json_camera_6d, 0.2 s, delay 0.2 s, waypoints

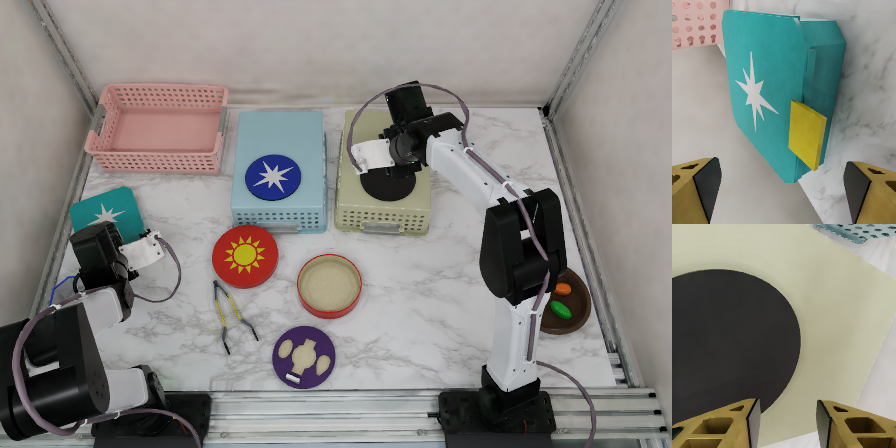R 113 -140 1043, -16 0 99, -23 -97 -3, 31. L -449 45 1010, -37 -32 87, 25 87 43, 64. Camera 969, 1 -51 -86
{"right": {"position": [0.113, -0.140, 1.043], "rotation": [-0.960, 0.236, -0.153, -0.234, -0.972, -0.034], "gripper": 0.031}, "left": {"position": [-0.449, 0.045, 1.010], "rotation": [0.892, -0.382, 0.242, 0.255, 0.866, 0.430], "gripper": 0.064}}

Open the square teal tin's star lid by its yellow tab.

{"right": {"position": [0.113, -0.140, 1.043], "rotation": [-0.958, 0.241, -0.155, -0.238, -0.970, -0.041], "gripper": 0.030}, "left": {"position": [-0.459, 0.030, 1.030], "rotation": [0.895, -0.377, 0.236, 0.253, 0.868, 0.428], "gripper": 0.066}}
